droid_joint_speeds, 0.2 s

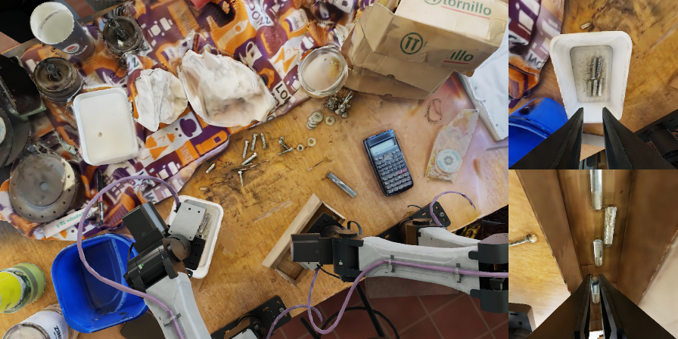R joints 61 85 41 -47 5 -48, 112 -53 39, 6 -6 -100, 94 33 4, 11. L joints 3 90 67 -67 0 51, 267 242 126, -1 -1 -100, -74 -67 1, 24. Camera 302 45 948, 3 -2 -100, -51 -86 0

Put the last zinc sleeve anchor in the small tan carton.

[0.00, 0.08, -0.10, 0.19, 0.00, -0.11, 1.00, 0.00, 0.00, 0.00, 0.00, 0.00, 0.00, 0.72]
